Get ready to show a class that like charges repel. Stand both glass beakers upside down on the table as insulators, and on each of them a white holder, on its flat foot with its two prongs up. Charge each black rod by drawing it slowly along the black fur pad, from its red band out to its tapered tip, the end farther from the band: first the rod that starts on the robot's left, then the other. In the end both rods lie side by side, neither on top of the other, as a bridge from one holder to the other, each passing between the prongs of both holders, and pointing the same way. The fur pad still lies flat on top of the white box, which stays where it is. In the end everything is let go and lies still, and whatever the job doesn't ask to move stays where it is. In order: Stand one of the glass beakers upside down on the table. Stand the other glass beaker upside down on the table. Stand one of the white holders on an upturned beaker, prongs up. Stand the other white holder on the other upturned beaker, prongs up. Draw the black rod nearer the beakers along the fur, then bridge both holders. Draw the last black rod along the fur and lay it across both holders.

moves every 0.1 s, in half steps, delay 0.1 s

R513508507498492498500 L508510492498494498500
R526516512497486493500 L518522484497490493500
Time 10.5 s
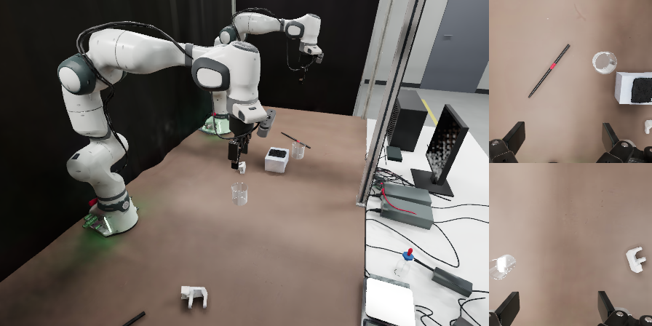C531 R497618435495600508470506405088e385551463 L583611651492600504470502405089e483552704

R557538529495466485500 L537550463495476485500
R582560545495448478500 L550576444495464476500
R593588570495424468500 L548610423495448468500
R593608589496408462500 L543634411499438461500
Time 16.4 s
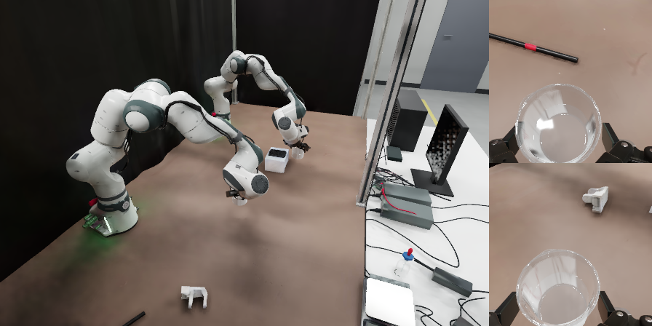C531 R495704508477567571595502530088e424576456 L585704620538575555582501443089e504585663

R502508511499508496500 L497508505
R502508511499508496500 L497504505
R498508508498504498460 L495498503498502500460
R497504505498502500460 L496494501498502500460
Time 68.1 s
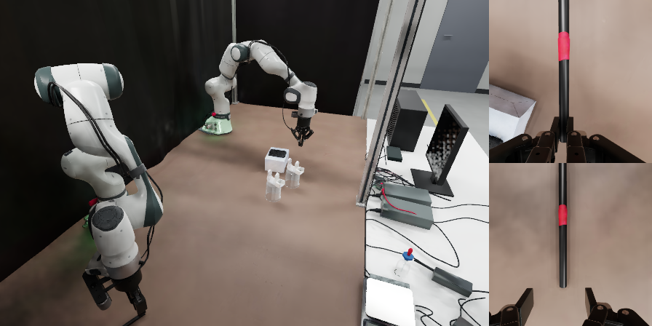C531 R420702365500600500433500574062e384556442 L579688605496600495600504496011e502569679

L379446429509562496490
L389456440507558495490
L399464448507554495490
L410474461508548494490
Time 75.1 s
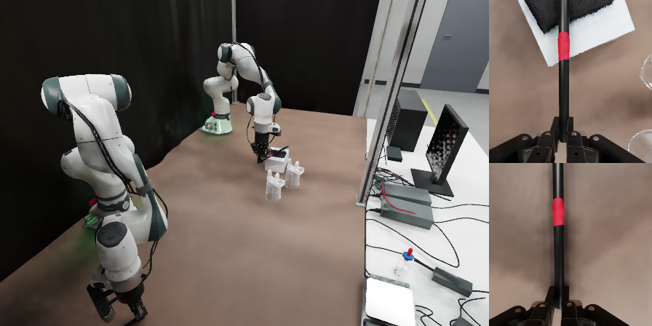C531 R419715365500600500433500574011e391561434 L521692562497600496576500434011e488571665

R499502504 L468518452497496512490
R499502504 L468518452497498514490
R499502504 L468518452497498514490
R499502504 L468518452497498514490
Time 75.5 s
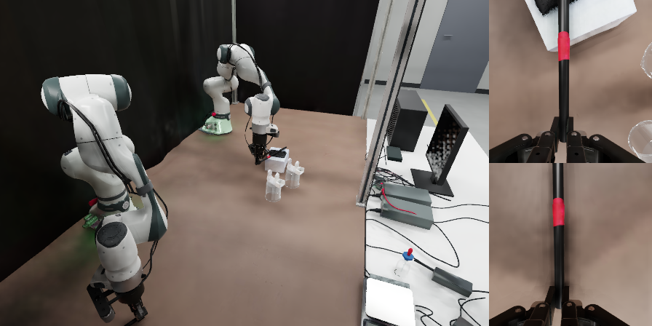C531 R419715365500600500433500574011e391561434 L518692558497600495576499434011e487573663

R499502504 L468518452499496514490
R499502504 L466516451499496514490
R499502504 L466516451499498514490
R499502504 L464516451497498514490
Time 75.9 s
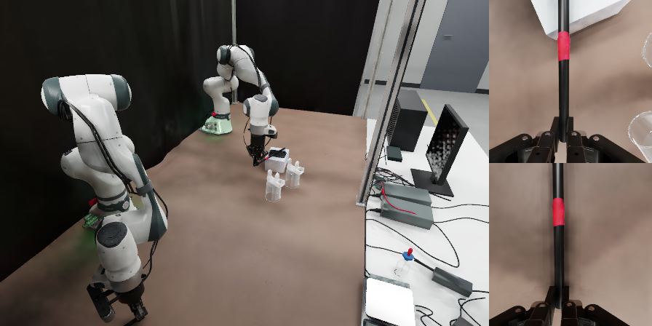C531 R419715365500600500433500574011e391561434 L515692555496600494576499435011e487574662

R499502504 L466516451497498514490
R499502504 L466514451497496514490
R499502504 L466512451497496514490
R499502504 L466512451498496516490
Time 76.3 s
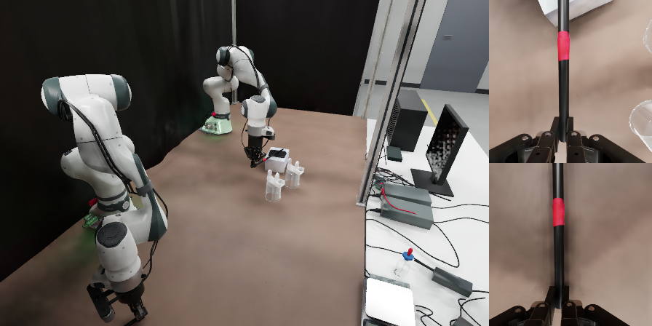C531 R419715365500600500433500574011e391561434 L512692551496600493575499434011e486575660

R499502504 L466512453498496516490
R499502504 L466514453498496516490
R499502504 L466514453496498516490
R499502504 L466514453496498516490
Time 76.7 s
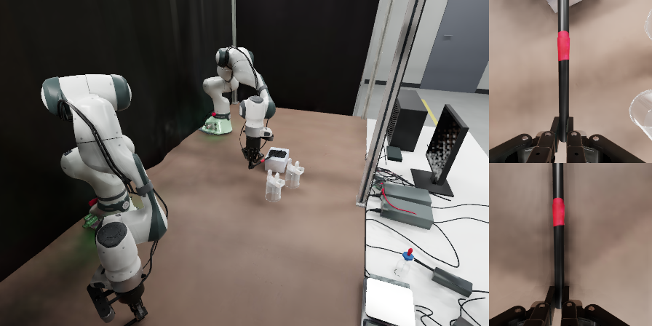C531 R419715365500600500433500574011e391561434 L509691547495600492576499435011e486577658

R499502504 L466512453496496516490
R499502504 L466512453498496516490
R497502503 L466512453498496516490
R499502504 L464512453498496516490
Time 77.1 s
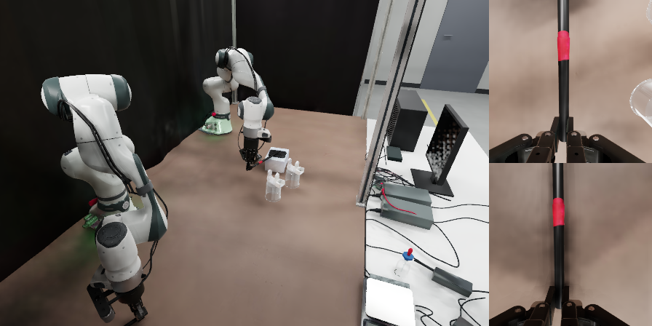C531 R419715365500600500433500574011e391561434 L506691544494599491576499434011e485578657

R499502504 L466512453496496516490
R499502504 L466512453496498516490
R497502503 L465510455498498516490
R499502504 L466492453499496514490
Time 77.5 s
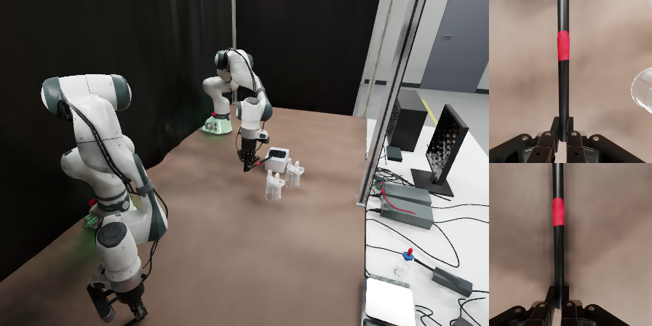C531 R419715365500600500433500574011e391561434 L503691540493599490575499434011e484580655

R499502504 L466474453499496514490
R499502504 L487446442496498509490
R497502503 L507424432495500505490
R497502503 L555420422490504498490
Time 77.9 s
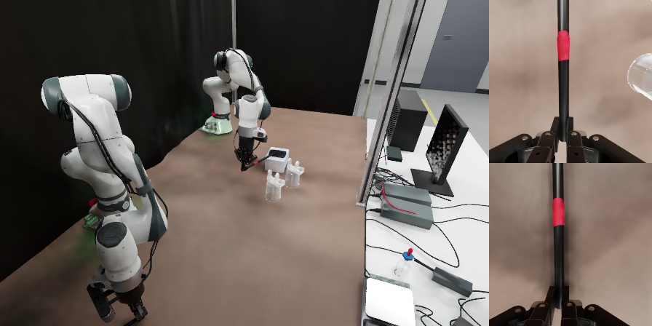C531 R419715365500600500433500574011e391561434 L501683534493599488575497434011e484581654

R499502504 L597426418486506491490
R499502504 L620444417485510486490
R497502503 L625460420485510486490
R497502503 L612474425487510487490
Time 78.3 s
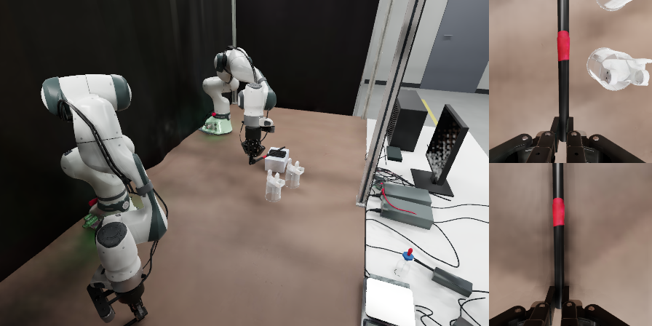C531 R419715365500600500433500574011e391561434 L512670525500598480574487434011e484583652

R499502504 L598480428488510489490
R499502504 L580502438492510492490
R497502503 L565520447493510494490
R497502503 L546540461497508497490
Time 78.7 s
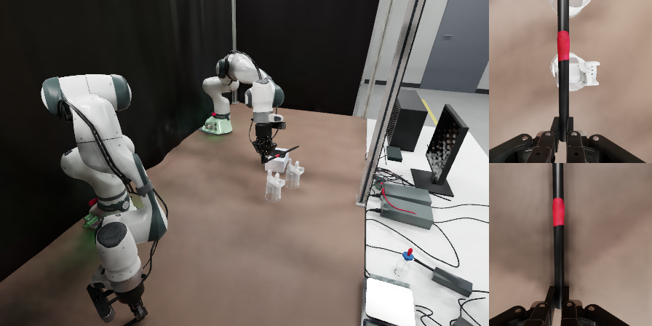C531 R419715365500600500433500574011e391561434 L526665516507596473570477433011e487592648

R497502503 L531552474
R499502504 L521548482
R499502504 L515538487
R497502503 L515524487
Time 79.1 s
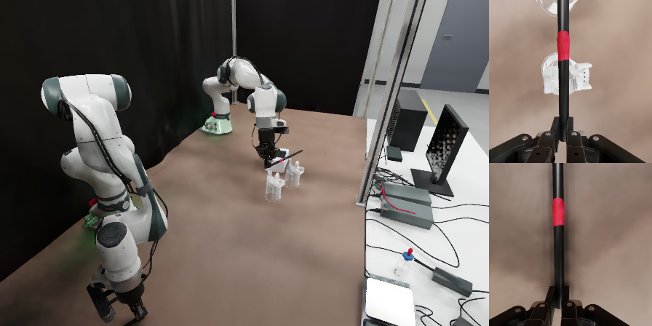C531 R419715365500600500433500574011e391561434 L528671514507596474570477432011e488597646

R497502503 L517516488
L519512490
L519514490
L517514489
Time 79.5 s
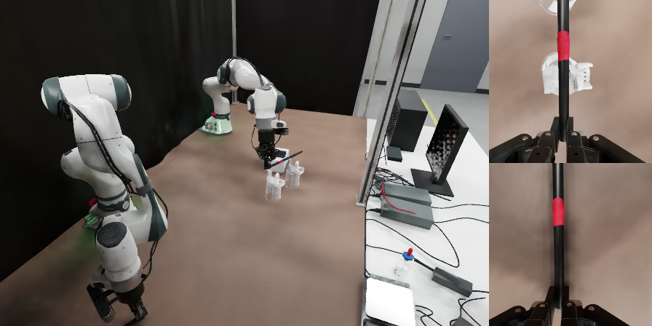C531 R419715365500600500433500574011e391561434 L528671514507596473569476432011e488598645

L517516489
L515512489
L512506491
L508498494
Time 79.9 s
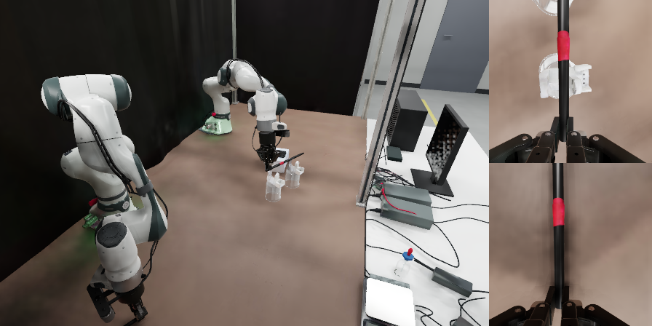C531 R419715365500600500433500574011e391561434 L529673513507596473568476431011e488600645

L504492499
L502490502
L497492505
L495496505
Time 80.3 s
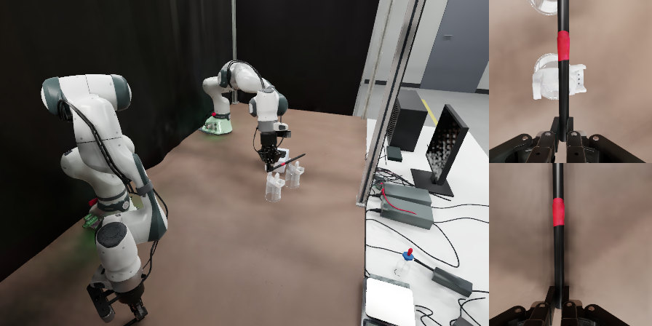C531 R419715365500600500433500574011e391561434 L531673512507596472568475431011e488602644

L495500505
L493500505
L493500503
L495500503
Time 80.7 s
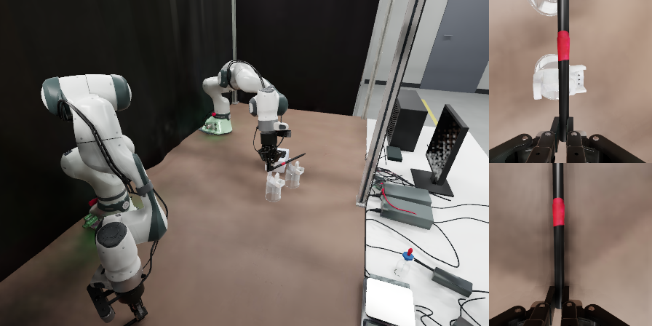C531 R419715365500600500433500574011e391561434 L531673512507596473568476431011e489602644

L497500503
L497500503
L497500503
L497500503
L497500503
L497500503
L497500503
L497498503
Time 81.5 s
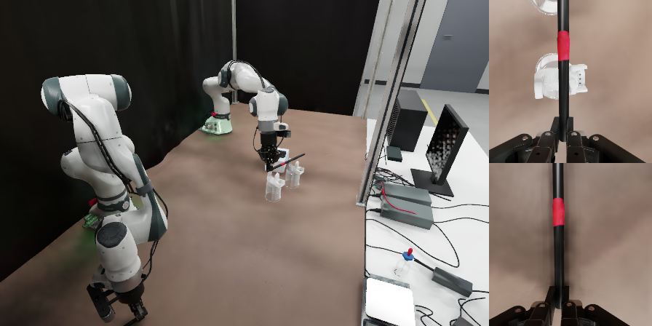C531 R419715365500600500433500574011e391561434 L530673512506596473568476431011e489602644

L500496502
hold
hold
hold
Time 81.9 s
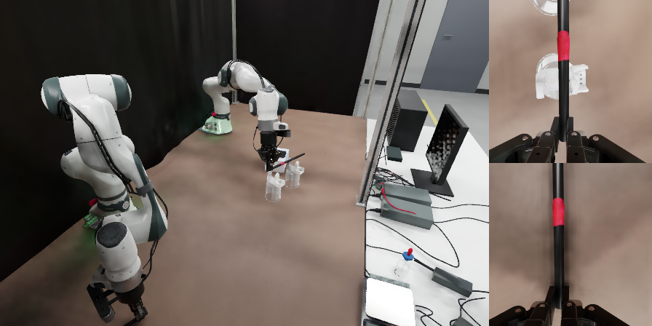C531 R419715365500600500433500574011e391561434 L530672513506596473568476431011e489601644

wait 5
L500514498
L502526500
L502542500
L504552499
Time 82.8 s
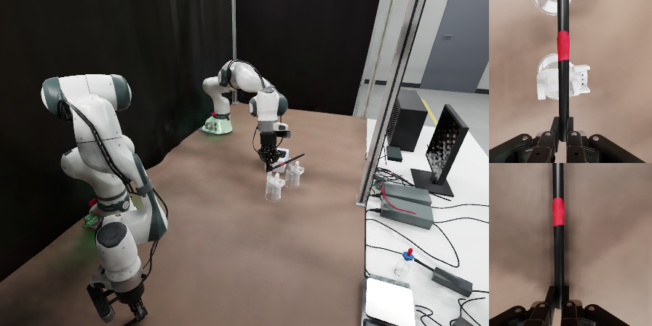C531 R419715365500600500433500574011e391561434 L530674513506596473568477431011e489601645

L507552497
L510548492
L511542488
L511538486
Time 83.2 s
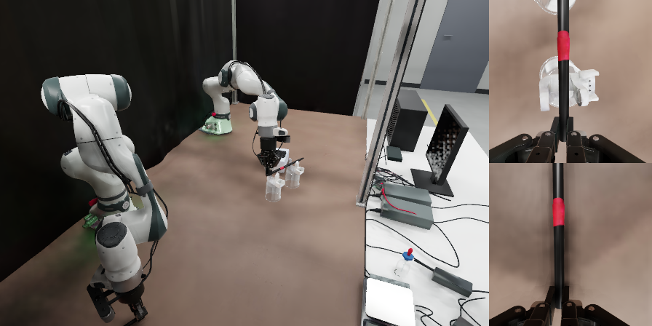C531 R419715365500600500433500574011e391561434 L530681514505596474569478431011e489602644

L509532486
L509526486
L509520486
L509520486
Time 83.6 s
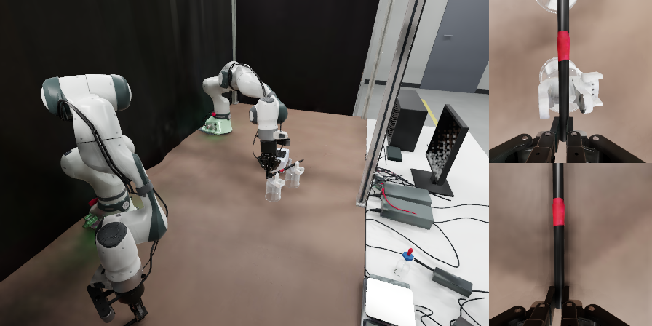C531 R419715365500600500433500574011e391561434 L530684514505596474569478431011e490603644

L509520486
L509520486
L509518486
L509518488
L507514487
L505510489
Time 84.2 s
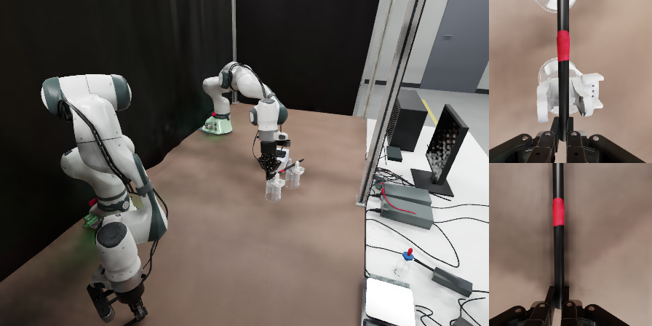C531 R419715365500600500433500574011e391561434 L531685514505596473569477431011e490604644

L502502490
L502498492
L499498496
hold
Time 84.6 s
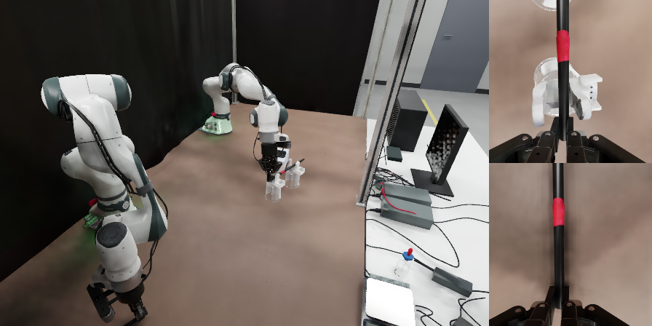C531 R419715365500600500433500574011e391561434 L531686512506596472569476431011e490606643

hold
L499498504
L499498506
L499498506
L499498506
L499498506
L499498506
L499498506
R497486503 L499498506500500500516
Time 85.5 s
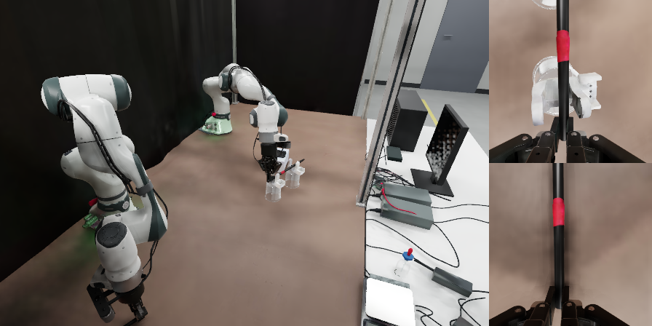C531 R419715365500600500433500574011e391561434 L531686512506596472568476431011e490607643

R497470503 L499498504500500500516
R516438518498494500490 L499498504500500500516
R532404530496490499490 L499498504500500500506
R574390560493480496490 L499498504
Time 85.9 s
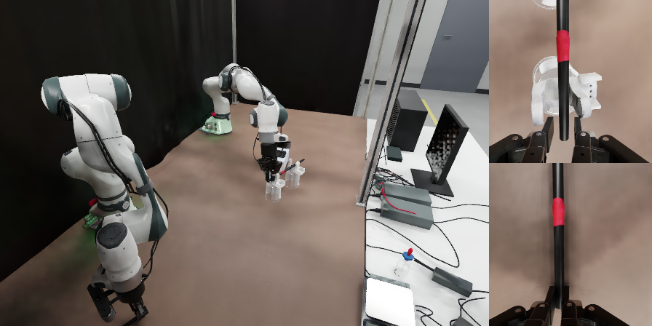C531 R421714367499600503431497573011e390560437 L531686512506596472568476431027e490607643

R608386584491474494490 L499498504
R626402611490468491490 L499496504
R632422624490464491490 L501496504
R623436633489464493490 L501488504
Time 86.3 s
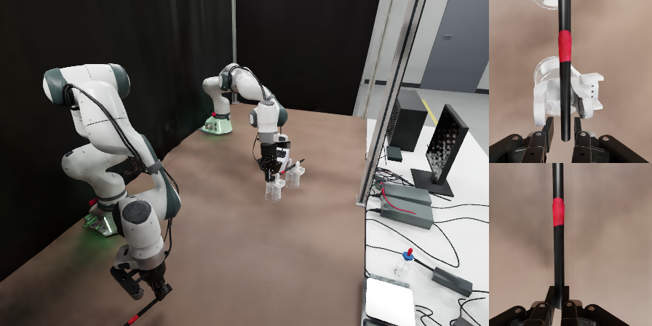C531 R440703380502600502420500560011e388556445 L531686512506596473568476431027e490606643

R613442633489464493490 L503480505
R605440635488462491490 L503470505
R598434635488462489490 L501462504
R592428638488462489490 L501452506
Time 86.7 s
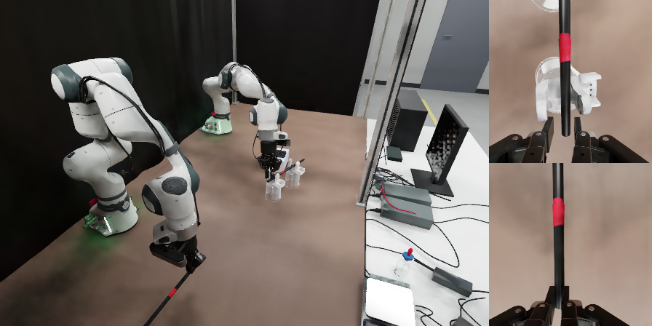C531 R459700402503600502409502542011e389554452 L531683513506596472568475431027e489603644

R587424641489462487490 L498444508
R582422644489462487490 L505434524503498503500
R578420645491462488490 L512428536505498503500
R574420644491462488490 L532432567509496506500
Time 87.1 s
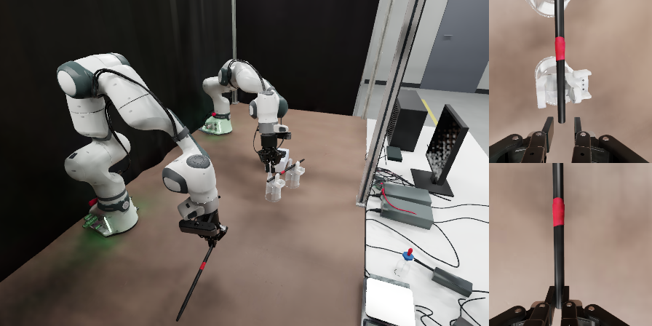C531 R473695423507600502403506523011e388553458 L532674514507596472568475431027e489598646

R574418642491462488490 L547440591511496507500
R578416643491462488490 L562454615514496509500
R582416642492462488490 L569466631516496510500
R582416642492462488490 L572476642516496510500
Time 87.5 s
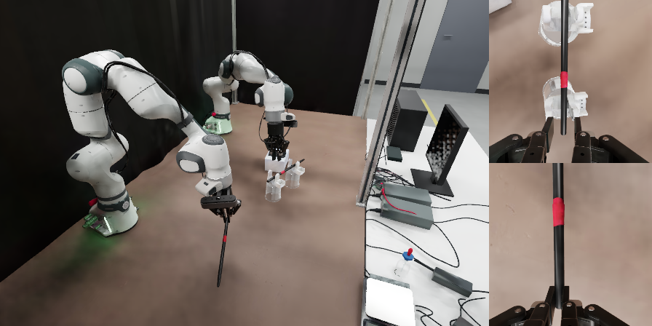C531 R486687451511599504401511499011e387552465 L542664529507598479571480432027e492588653

R585416640494462488490 L572480644516496510500
R585418640495462487490 L573484648516496510500
R587422641495462487490 L573484646518496510500
R591430642497460487490 L574484644516496510500
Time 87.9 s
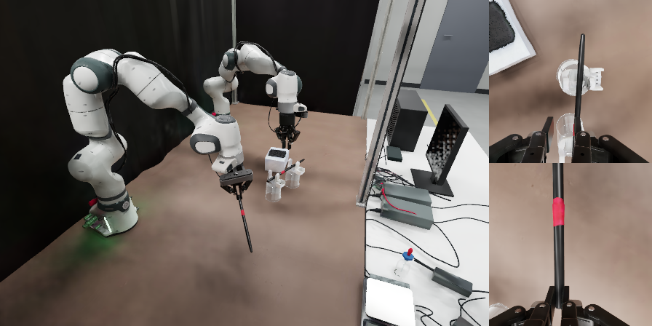C531 R497678476514599507403515479011e388552469 L557661552504599489574489433027e496578663

R593438642496458489490 L575484640516498510500
R596444645496458489490 L570484633514498511500
R598446646496458489490 L568486626514498511500
R598450647496458489490 L559488608512498511500
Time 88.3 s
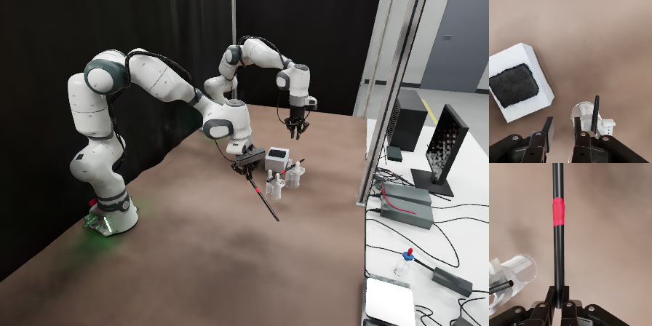C531 R507672497515598511410518462011e393554472 L569659573501600498576498435027e498573670

R598450647497458487490 L553488592510500509500
R597454651497458487490 L544490569506500508500
R596458653497456487490 L536492557505500507500
R593464657497456487490 L527492543505502505500
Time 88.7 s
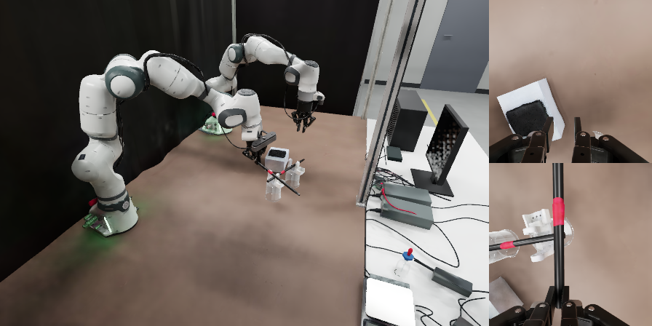C531 R517667523515597517421522443011e403559475 L579658590498600505577504437027e501572674

R593470659497458487490 L523494534503502505500
R586482661499458487490 L516494520
R582490662499460487490 L514494511
R572504654499462487490 L508494502
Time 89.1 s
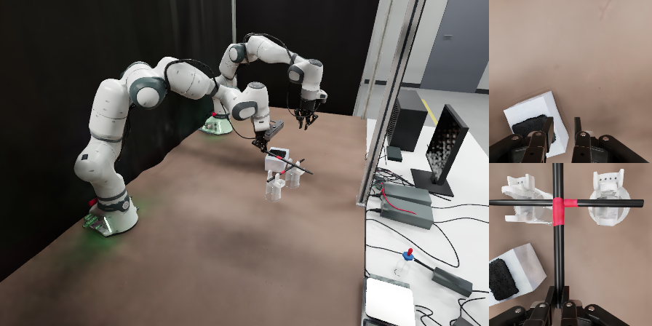C531 R526667552512596524438526426011e417570482 L583657597497600507578507438027e502571676

R563514646499466485490 L503494497
R552520631497470485490 L500496492
R545524619497474487490 L498496491
R539520605497476487490 L498496491
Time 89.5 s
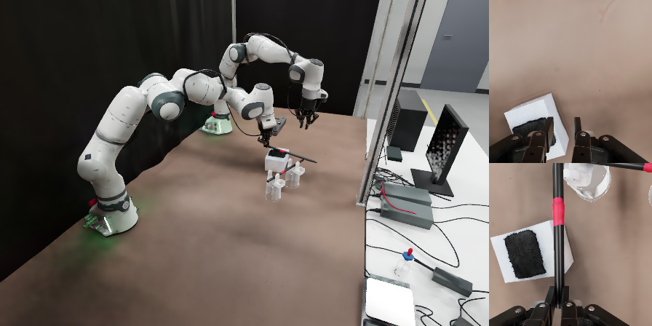C531 R530674574509595529452529418011e426582491 L583657598497600507578507438027e502571677

R539516597497478487490 L498496491
R538510585497482485490 L498496491
R536508576497484485490 L498496491
R534506565495486487490 L500498492
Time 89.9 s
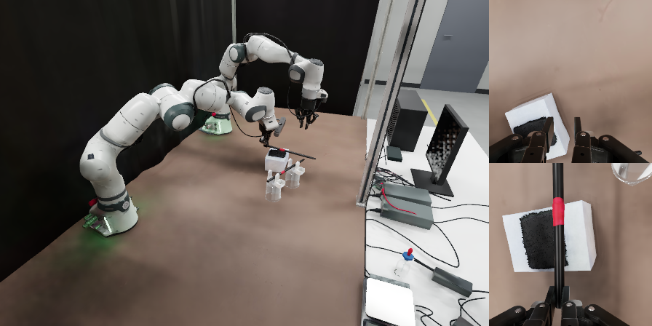C531 R531681588506595532460531414011e431594498 L583657598496600507577507436027e502571677

R532504559495486487490 L502498492
R532502550495488487490 L501498494
R531500544495490485490 L503498495
R530500529495494485490 L503500495
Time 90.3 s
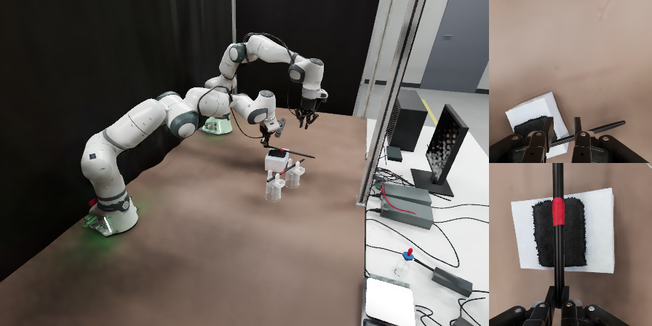C531 R531685595504594533465532412011e433602503 L583656597496600507577507436027e502571677

R528498521495496487490 L503502495
R526492512493498486490 L503504497
R525488508493498486490 L503506497
R523482507493498486490 L503506497
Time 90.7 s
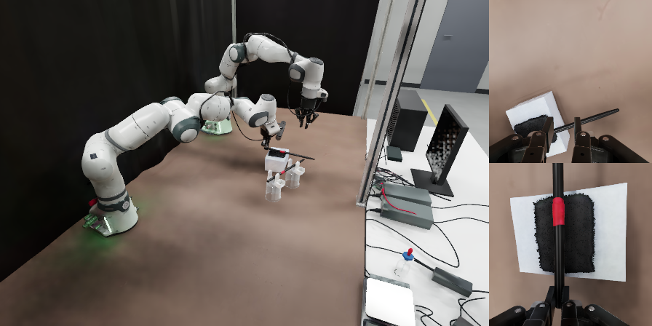C531 R532690597504594533466533412011e434608505 L583656597496600507577507436027e502571677

R521478507493498486490 L503506497
R519472506493498486490 L503504497
R519470506493498484490 L502502498
R519468506493498484490
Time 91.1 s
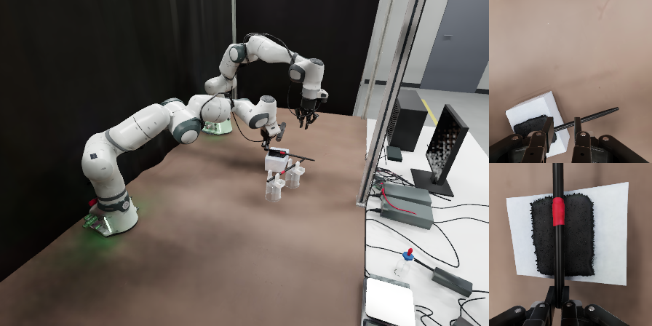C531 R532692597503594533466533412011e434610505 L583657597496600507577508436027e502572676

R519468506493498484490
R519468506493498484490
R517470508495500487490
R511478505496502491490
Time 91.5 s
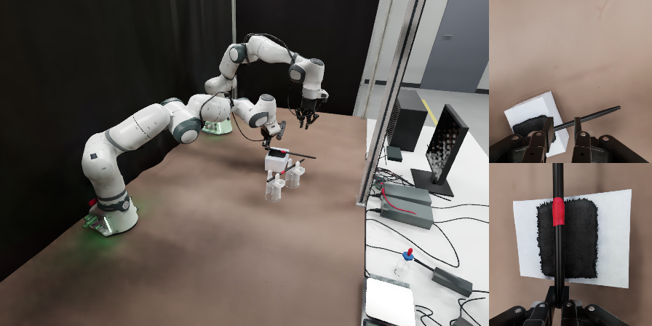C531 R534690598507594532470533411011e434609506 L583657597496600507577507436027e502572676

R507486497497502495490
R504494493
R502498490
R499502494
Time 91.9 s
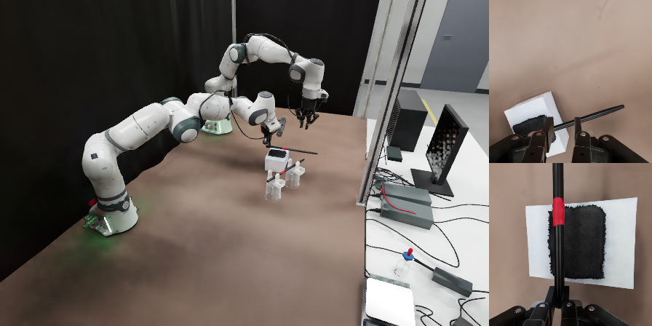C531 R535687598510595531470533410011e433609507 L583657597496600507577507436027e502572676

R497502497
R494502499
R494502499
R494502499
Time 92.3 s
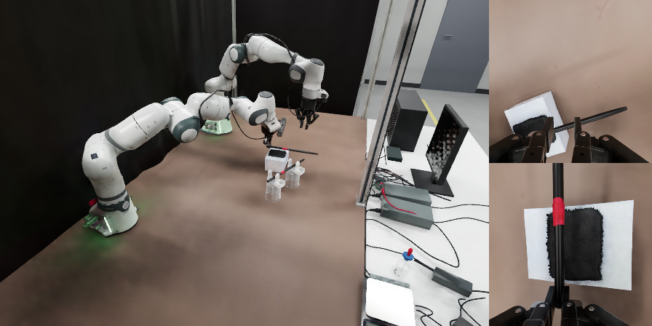C531 R535688598510595531469532410011e433609506 L583657597496600507577507436027e502572676

R494502499
R496500499
hold
hold
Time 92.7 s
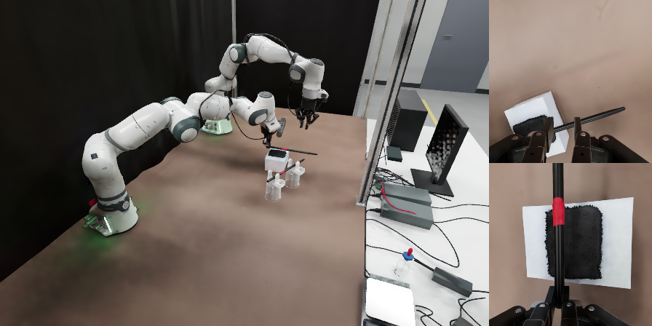C531 R535688598509595531470532410011e433609506 L583657597496600507577507436027e502572676

hold
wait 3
R498506500
R496512499
R492518500
